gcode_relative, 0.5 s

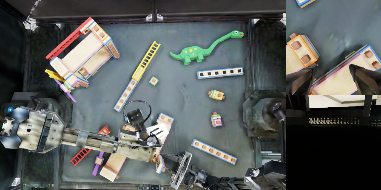R -187 -22 47, 42 91 1, -91 42 -1, 31. L -70 32 83, 21 7 -97, 48 -88 4, 54. Camera -6 5 862, 10 6 -99, 0 -100 -6

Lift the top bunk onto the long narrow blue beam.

T1 G91 G1 X0.0 Y0.0 Z0.0 A0.0 B0.0 C0.0 S0.0
T2 G91 G1 X-10.9 Y18.0 Z9.9 A7.5 B-5.6 C17.4 S54.1
